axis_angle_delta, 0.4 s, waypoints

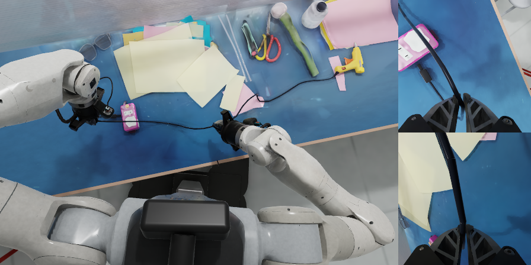R 277 -78 99, 35 51 -79, -74 -36 -57, 4. L 271 314 155, -30 16 -94, -88 35 34, 4. Camera 143 -10 929, 13 -2 -99, 2 -100 3

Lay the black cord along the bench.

right position: -1.3 1.2 -3.1; rotation: 0.57 0.59 -0.57 2.5; gripper: 0.0
left position: -4.2 4.3 -6.3; rotation: 0.46 0.09 -0.88 10.4; gripper: 0.0
